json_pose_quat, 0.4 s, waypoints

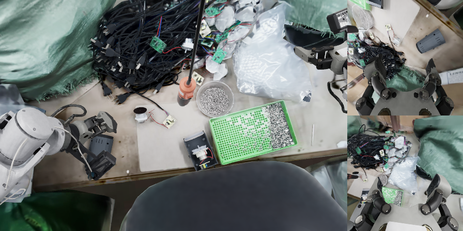R 454 -343 340, 79 22 -57, 28 -96 1, 121. L 320 208 184, 6 -40 -91, -49 79 -38, 103. Camera 194 26 1023, 18 -2 -98, -13 -99 0
{"right": {"position": [0.454, -0.343, 0.340], "rotation": [0.059, -0.878, -0.129, -0.458], "gripper": 0.121}, "left": {"position": [0.320, 0.208, 0.184], "rotation": [0.023, 0.252, -0.945, 0.208], "gripper": 0.103}}

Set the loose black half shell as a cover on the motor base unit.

{"left": {"position": [0.297, 0.227, 0.118], "rotation": [0.013, -0.001, -0.997, 0.080]}}
